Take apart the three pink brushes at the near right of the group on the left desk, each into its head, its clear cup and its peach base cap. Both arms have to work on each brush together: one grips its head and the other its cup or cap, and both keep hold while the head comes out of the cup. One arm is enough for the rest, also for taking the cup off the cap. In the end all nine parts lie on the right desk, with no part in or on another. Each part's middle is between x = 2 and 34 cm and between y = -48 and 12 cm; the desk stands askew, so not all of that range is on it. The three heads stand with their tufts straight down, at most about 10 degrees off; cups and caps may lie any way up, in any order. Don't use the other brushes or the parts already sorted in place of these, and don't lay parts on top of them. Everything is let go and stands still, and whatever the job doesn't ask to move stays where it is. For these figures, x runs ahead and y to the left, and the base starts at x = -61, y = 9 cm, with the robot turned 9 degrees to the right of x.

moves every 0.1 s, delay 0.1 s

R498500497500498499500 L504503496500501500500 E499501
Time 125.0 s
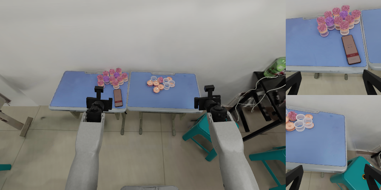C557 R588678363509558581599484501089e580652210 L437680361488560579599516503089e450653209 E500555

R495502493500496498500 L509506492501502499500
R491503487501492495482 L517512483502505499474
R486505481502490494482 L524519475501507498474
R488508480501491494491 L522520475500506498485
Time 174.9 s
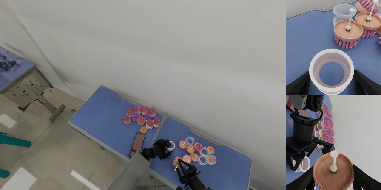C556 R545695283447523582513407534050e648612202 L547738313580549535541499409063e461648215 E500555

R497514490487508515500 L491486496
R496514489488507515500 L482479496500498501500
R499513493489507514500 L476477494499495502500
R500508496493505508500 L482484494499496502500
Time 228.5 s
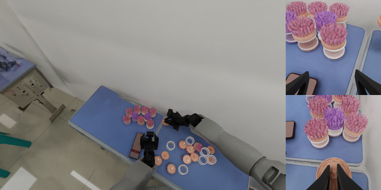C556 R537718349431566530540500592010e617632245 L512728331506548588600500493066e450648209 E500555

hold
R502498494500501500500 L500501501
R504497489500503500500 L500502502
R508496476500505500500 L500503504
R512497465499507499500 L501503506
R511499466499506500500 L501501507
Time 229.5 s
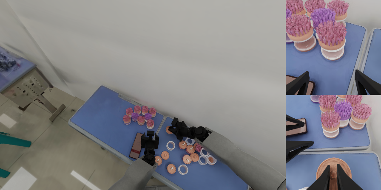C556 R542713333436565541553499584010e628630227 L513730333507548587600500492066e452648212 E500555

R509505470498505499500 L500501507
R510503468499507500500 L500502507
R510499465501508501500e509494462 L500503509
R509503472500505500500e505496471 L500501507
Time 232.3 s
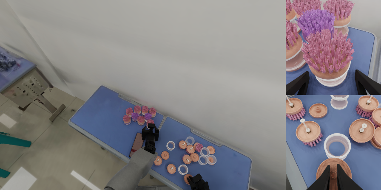C556 R564726268467567567590500544010e634615172 L514736347507548587600501492066e460648225 E500555

R497509494 L499500503
R496508494500501500500 L499499503
R495505495 L499499502
R494502496 L499500502
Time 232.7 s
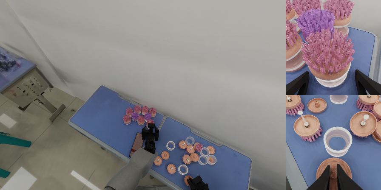C556 R565729266468567567590500543010e633616171 L514737347507548587600501492066e461648226 E500555

R495500497 L499500502
R496500498 L499499502
R497501498 L499499502
R498501499 L499499502
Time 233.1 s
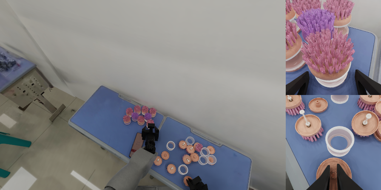C556 R564729266468567567591500543010e632616171 L514737347507548587600500492066e461648226 E500555

R498500498 L498499502
R497500498 L498499502
R497501498 L498500501
R498501499 L498500501
R497500499 L498500501
R497500498 L498500501
R498501498 L498500501
R498501498
R498500499
R498500498
R497504498 L500500502
R498507498 L500500503
R497513498 L500500505
R497517499 L500501506
R496515501 L500502506
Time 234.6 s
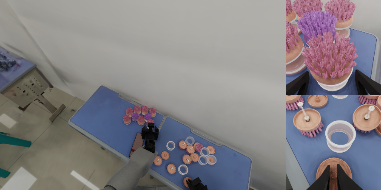C556 R564733264469567567591500542010e631617171 L514736348506548588600500492066e461648227 E500555

R497512501 L501501505
R497507501500499501520 L501501503500499500474
R497504500500499501520 L501501502500499500474
R497502500500500500514 L502501500500500500484
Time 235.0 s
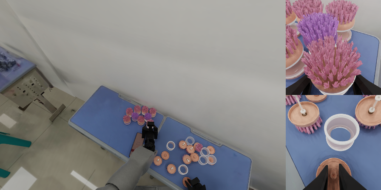C556 R564737265468567567590500543022e628620172 L514737350506548588600500493052e462647228 E500555

R497501499 L501501500500500500493
R497496497 L500501499500500500493
R498491495 L500501500500500500493
R499493496
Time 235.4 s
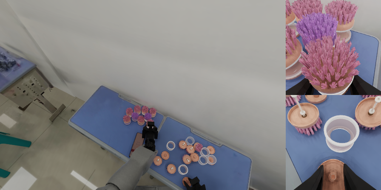C556 R563736266468566568591500542029e628620172 L514737350506548588600500493048e462647228 E500555

R502495494
R503496495
R502494495
R503493497
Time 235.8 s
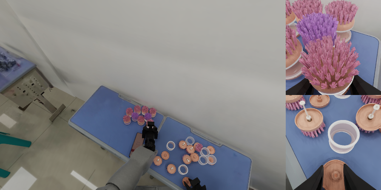C556 R563733264467566568590501543029e630618171 L514737350506548588600500493048e462647229 E500555

R503494498
R504495499
R504495499
R503497500
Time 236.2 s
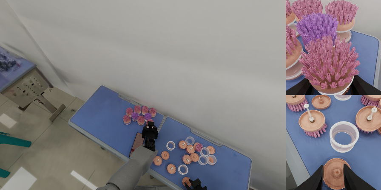C556 R563731263467566567590501543029e632616170 L514737350506548588600500493048e462647229 E500555

R503499500
R503500501
R503501501
R503501501
R503500501
R502500502
R503500502
R503500502
R503500502
R503500501
R502500502
hold
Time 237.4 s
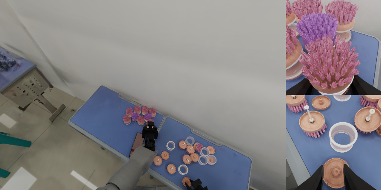C556 R563730263467566567590501543029e632616170 L514737350506547588600500493048e462647229 E500555

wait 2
R501496503501498499500 L500499499
R500491505503497498500 L500498499
R500484509504494497522 L500497498
R499483509504494496522 L500495498
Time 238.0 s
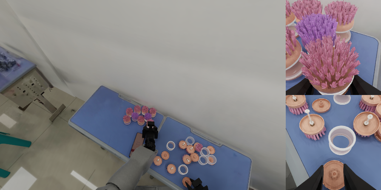C556 R564728264467565568589498545034e634615171 L514736350506547588600500493048e462647228 E500555

R499484508504494496513 L500496497
R498489505503495497500 L498499496
R498491504502496498500 L498499496
R498492502502497498500 L498497497
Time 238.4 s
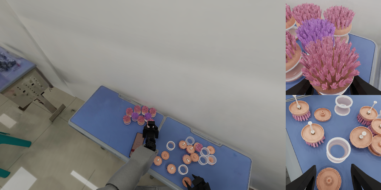C556 R564722267465564569586492551050e637613172 L515735350506547588600499493048e462647228 E500555

R498493502502497499500 L499497497
R497494501502497499500 L499498497
R498494501501497499500 L499498497
R497495500501497499500 L499498497
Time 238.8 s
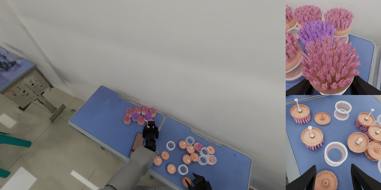C556 R564719268464563569584489553050e639611173 L515733350506547588600499493048e461648227 E500555

R497497500 L499498497
R497499499 L499498497
R497499498 L499499497
R497500498 L499500498
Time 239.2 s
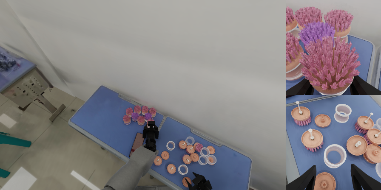C556 R564718269464562569583488554050e640611174 L515732349506547588600499493048e460648226 E500555

R498501498 L499501498
R498501497 L499500498
R498501497 L499500498
R498501498
R498501498
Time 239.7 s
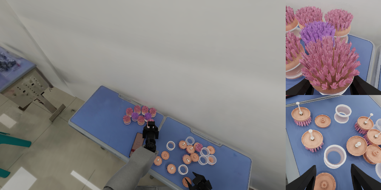C556 R564718269464562569583488555050e640611174 L515732349506547588600499493048e460648225 E500555

R497501497
R497501498
R498501498
R497501497
R497501497
R497501497
R497499500501497499500
R497497504503496498500 L500499500
R496492512506493495521 L500496497
R495488518508490494521 L501493495
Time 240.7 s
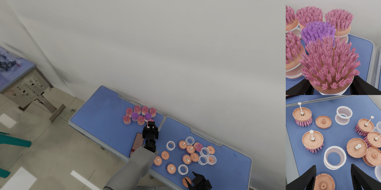C556 R563717270463561570580484557055e641611175 L515732348506547588600500493048e459648225 E500555

R494484524510487492512 L501488492
R496482528511486491500 L501485489
R496481529512486491500 L501478488
R495481528512486491500 L499476487500502500490
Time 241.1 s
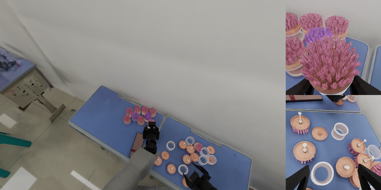C556 R561711279457556571567467566070e644611181 L515726345506547588600500494048e456648221 E500555

R494482526512487491500 L499475487500507500490
R494482527512487491500 L497477489500510500490
R494482527513487491500 L494481490501515501490
R495482527513487491500 L492483491501517501490
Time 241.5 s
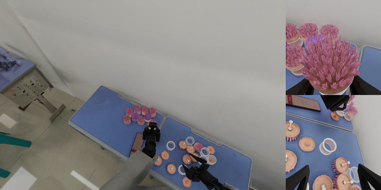C556 R559703290451549572549447569070e646611189 L517717340516547587598499483048e446647215 E500555

R495482527513488491500 L491485493501518501490
R495482526513488491500 L491486495500517500490
R495483522514488491500 L494488496501515500490e471492503
R495484519514488491500 L496488499502513500490e477493505
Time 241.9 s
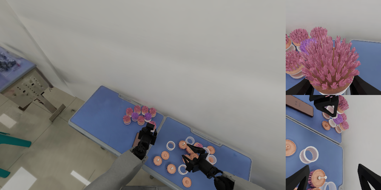C556 R557696300445543572529429564070e649611196 L515712335537548580591499459048e431644215 E500555

R496486514514489491500 L497490500502511500490
R497488512515489492500 L500491499502511499490
R498489510515489492500 L498491500502510499490
R498490510514490491500 L496491501502509499490
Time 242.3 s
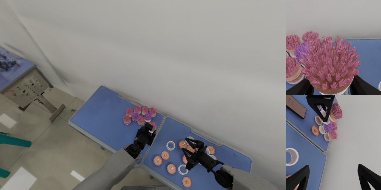C556 R556690306439535571511414551070e650610201 L515709333549546574583499445048e424641217 E500555

R498488511514490491500 L497491501502510499490
R498488511515490492500 L498491501502510499490
R499489511516491492500 L498491501502510499490
R498489510515491492500 L498491502502509499490
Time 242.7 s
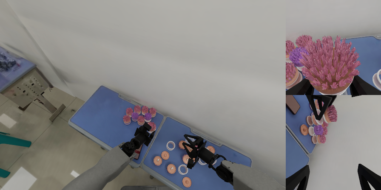C556 R555685310433527569494405531070e651609205 L515707332560545566575499434048e418639219 E500555

R497490509515491492500 L498491501502510499490
R498489510516492492500 L498490501502510499490
R499492510516492492500 L498490501502510499490
R498494507516492492500 L497491502502509499490
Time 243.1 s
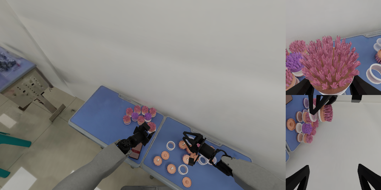C556 R554680314427519566481402507070e652609209 L514704330569543558565499424048e413636223 E500555

R498498505516492491500 L498491501502509499490
R497500503516492491500 L498492501502510499490
R497502502515492492500 L498492500502510499490
R497501502516492493500 L497491502502509499490e495496508
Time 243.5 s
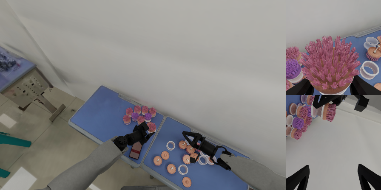C556 R553678315422513561470406482070e652610212 L515701329578540548553499415048e410634226 E500555

R496501502516493493500 L497492502502509499490
R496502502516493493500 L498493500501509498490
R495502501517493493500 L498492501501510498490
R496502502517493494500 L497492502501510499490
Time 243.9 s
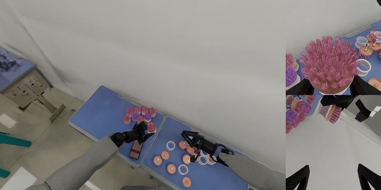C556 R552678316417508555464417457070e650611215 L514699327584538538541499409048e408633229 E500555

R495501503517493494500 L497492502502509499490
R496502503517494494500 L497491502502509498490
R496501502517494495500 L498492500501509498490
R495501501517494495500 L498493501500509499490
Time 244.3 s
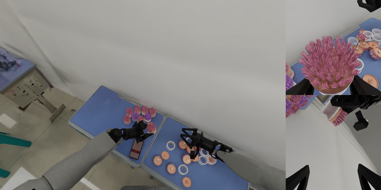C556 R551678317412502548463434435070e648613218 L514696326590536526528500404048e406631233 E500555

R495502501517494496500 L498491502501509498490
R495501502518495496500 L497491502501510498490
R495502502518495497500 L497491502501510498490
R495502501517493497500 L498492502501509499490
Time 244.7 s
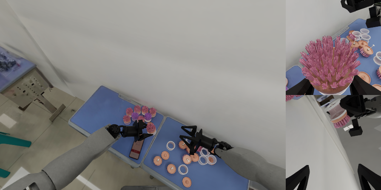C556 R550678317409495541465455418070e646616221 L514694324593534513514499401048e405629237 E500555

R495502502517492498500 L498491503501508498490
R495501503517492500500 L498491501501509498490
R495501504517492501500 L499493501500507499490
R493501502517491502500e488507524 L500494503500506499490
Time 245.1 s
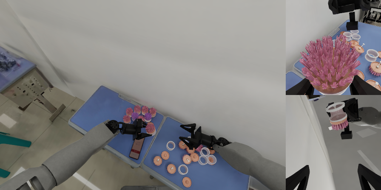C556 R549678317405488529475478406070e642619226 L513692323594533501501500400048e405628241 E500555

R491501503515492502500e498493543 L500495503500503499490
R491499507514492502500 L500497504
R486497512513494502500e498485554 L501498503
R480496515513494502500e490494545 L501498502
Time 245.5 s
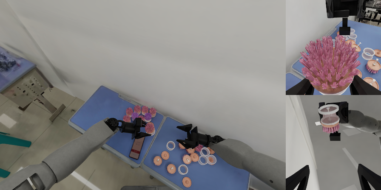C556 R545679316403481517484492402070e639619236 L512691323594533497497499400048e405628242 E500555

R474498515510496501500e485501534 L501498502
R469498513506497501500e483507522 L501498502
R470498508502499501500 L501498502
R479501501 L501498502
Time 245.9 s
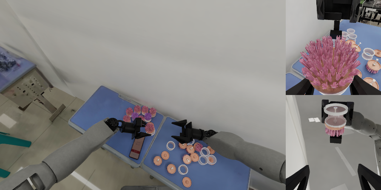C556 R537678321403479512488502401070e636618246 L512691323594533497498499400048e405628242 E500555

R490504497 L501498502
R493505498 L501499502
R492504499
R490504499
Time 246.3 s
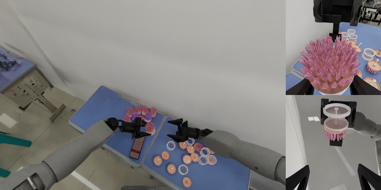C556 R533678322403478512487503401070e634620247 L512691323595532497498499400048e405628243 E500555

R489504498
R490503499e492507498
R493503499e494506497
R496502500
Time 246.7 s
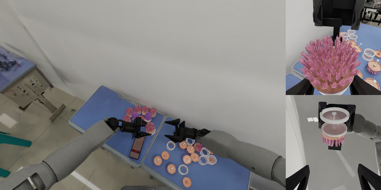C556 R530678322403479511488502401070e632621248 L512690323595532497498499400048e405628243 E500555

R497503499
R499502500
R499502499
R499502500
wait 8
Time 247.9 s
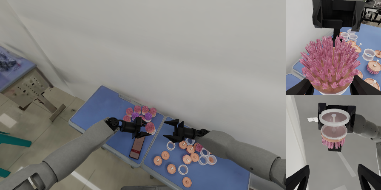C556 R529679322403479511488502401070e631622247 L512690323595532497498499400048e405628243 E500555

R497500500
R493501501
R484501502
R477501503
R472501503
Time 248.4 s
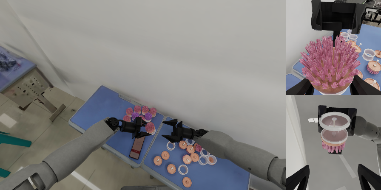C556 R526680322403479512488502401070e629623248 L512690323595532497498499400048e405628243 E500555

R471502503
R473502502
R475502502
R480502502
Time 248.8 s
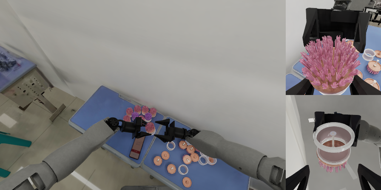C556 R515680323403479512487501401070e623626250 L512690323595532497498499400048e405628243 E500555

R483502501
R487502500
R491502499
R495502499500500500473
